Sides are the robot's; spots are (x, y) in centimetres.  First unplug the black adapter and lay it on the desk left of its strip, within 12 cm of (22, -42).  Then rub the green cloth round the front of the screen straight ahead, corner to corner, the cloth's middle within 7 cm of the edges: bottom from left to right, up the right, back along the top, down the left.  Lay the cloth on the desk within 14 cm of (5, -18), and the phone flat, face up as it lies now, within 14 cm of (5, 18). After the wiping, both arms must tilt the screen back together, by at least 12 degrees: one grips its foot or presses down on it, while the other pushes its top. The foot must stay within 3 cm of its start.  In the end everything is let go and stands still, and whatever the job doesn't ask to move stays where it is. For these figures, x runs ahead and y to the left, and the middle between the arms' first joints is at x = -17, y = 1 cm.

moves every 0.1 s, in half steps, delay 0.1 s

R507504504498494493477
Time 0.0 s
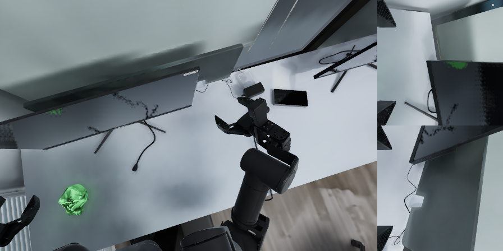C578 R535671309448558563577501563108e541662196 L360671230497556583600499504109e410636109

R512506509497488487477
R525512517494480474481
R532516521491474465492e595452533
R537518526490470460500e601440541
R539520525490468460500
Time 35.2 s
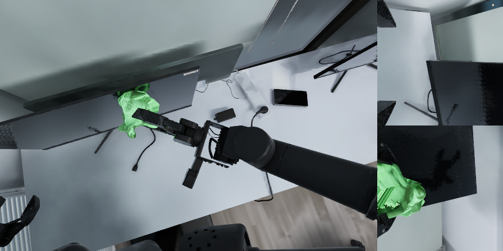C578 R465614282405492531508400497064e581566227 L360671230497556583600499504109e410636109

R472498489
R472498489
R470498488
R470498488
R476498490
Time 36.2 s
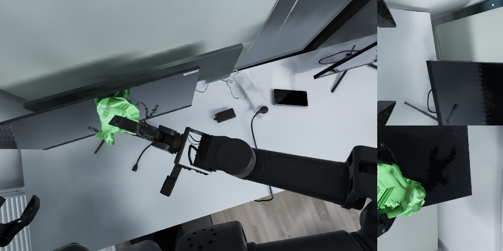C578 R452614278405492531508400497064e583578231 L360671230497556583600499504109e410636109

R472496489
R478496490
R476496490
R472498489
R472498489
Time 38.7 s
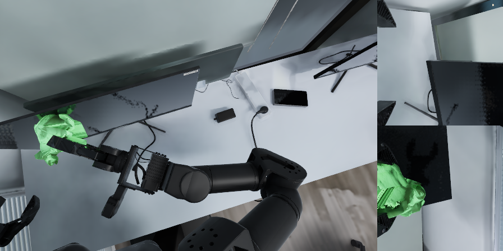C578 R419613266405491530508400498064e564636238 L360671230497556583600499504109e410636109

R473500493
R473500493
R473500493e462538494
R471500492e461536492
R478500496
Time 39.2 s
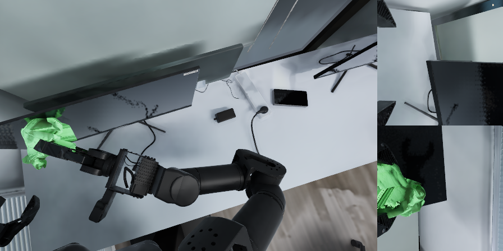C578 R412613263405491530508400497064e556644238 L360671230497556583600499504109e410636109

R478500496
R474500495
R473500493
R472500495
R472500495
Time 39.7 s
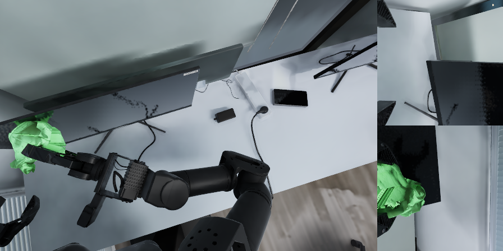C578 R406613261405491530508400498064e548649238 L360671230497556583600499504109e410636109

R472498495
R478498496
R480498497
R476500496
R472498495
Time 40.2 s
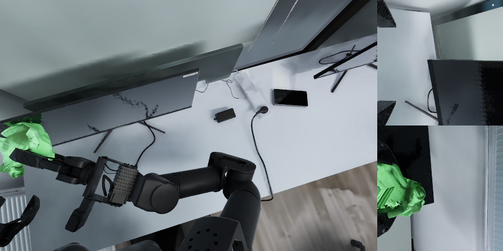C578 R399613259405492530508400498064e540653238 L360671230497556583600499504109e410636109

R472498495
R473498493e466518489
R473500493e466516489
R479500494
R477500494
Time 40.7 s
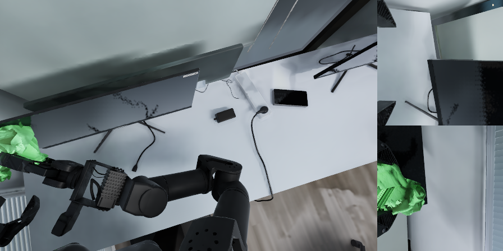C578 R393613256405491530508400498064e531657237 L360671230497556583600499504109e410636109

R475500493
R471500492
R471502492
R471500492
R473500493
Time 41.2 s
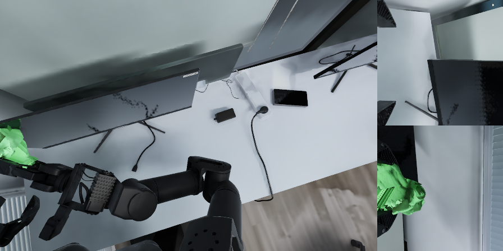C578 R386613254405491530508400498064e523659236 L360671230497556583600499504109e410636109

R477500494
R477500494
R475500493
R473500493
R471500491
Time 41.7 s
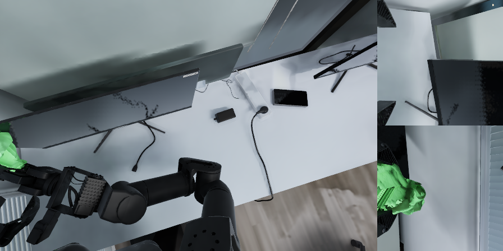C578 R379613252405491530509400498064e516660236 L360671230497556583600499504109e410636109

R471500491e470494513
R471500491e471492517
R475500492
R475500492
R472498495
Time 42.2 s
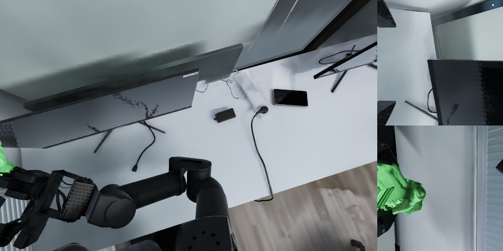C578 R373613250405491530508400498064e510659237 L360671230497556583600499504109e410636109

R470498496
R479498501e480488520
R491510504e498488522
R499522504
R500536506
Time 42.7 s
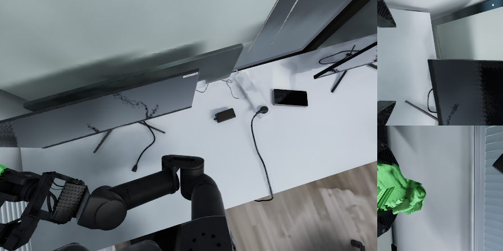C578 R368613249405490530509400497064e505657239 L360671230497556583600499504109e410636109

R500528506
R500528506
R500532506e512496509
R500540506e514496510
R500536506
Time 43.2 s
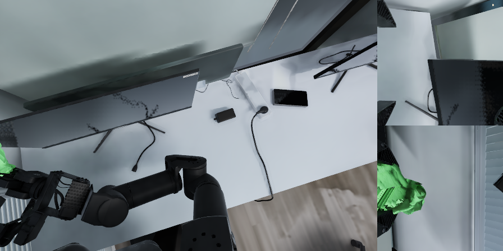C578 R368620250405490530509400498064e508658239 L360671230497556583600499504109e410636109

R500536506
R500538506
R500530506
R500528506
R500532506
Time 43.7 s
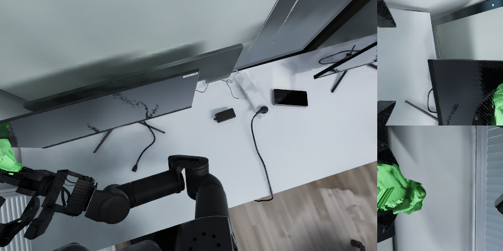C578 R368626250405490530509400497064e510658239 L360671230497556583600499504109e410636109

R500538506e509498506
R500540506e509496506
R500536506
R500536506
R500528506
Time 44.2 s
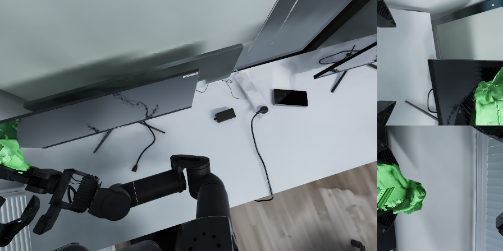C578 R367633251405490530509400497064e511658239 L360671230497556583600499504109e410636109

R500528506
R500532506
R502540507
R502540507
R500538506
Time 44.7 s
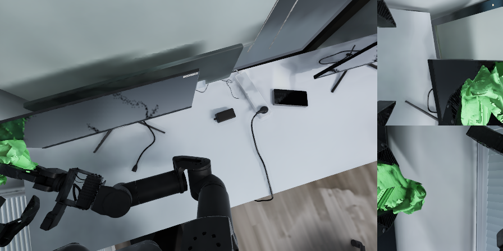C578 R367640251405490530509400497064e512658238 L360671230497556583600499504109e410636109

R500538506
R500528506
R503528505
R503532505e505498505
R502540507e505498505
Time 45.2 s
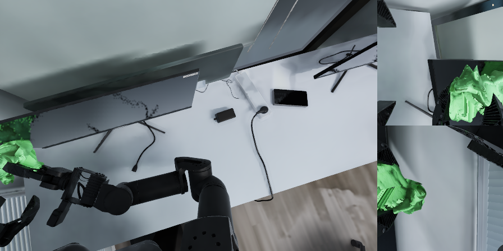C578 R367646252405490530509400497064e513659237 L360671230497556583600499504109e410636109

R500536506
R500534506
R500536506
R501528504
R501526504
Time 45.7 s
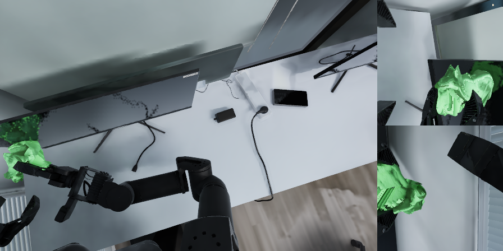C578 R367653253405491530509400497064e513659237 L360671230497556583600499504109e410636109

R499530504
R499534504
R499536504
R501534504
R501534504
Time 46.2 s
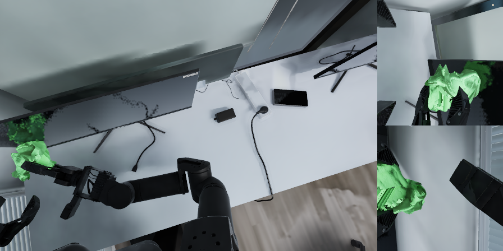C578 R367660253405491530509400497064e513660236 L360671230497556583600499504109e410636109

R499524504
R499526504
R499528504
R501534504
R501534504
